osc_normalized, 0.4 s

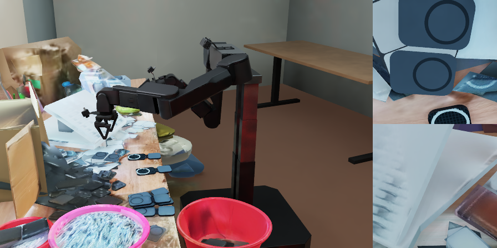R 510 -226 193, 95 0 -31, 0 -100 1, 99. L 680 197 126, 0 0 -100, -26 -97 0, 88. Base. Camera 608 1942 793, -15 -93 -34, -99 16 0

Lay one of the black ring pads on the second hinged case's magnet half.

[0.000, 0.000, 0.000, 0.000, 0.000, 0.000, -0.98, 0.000, 0.000, 0.000, 0.000, 0.000, 0.000, -0.75, 0.120, -0.019, -0.010]
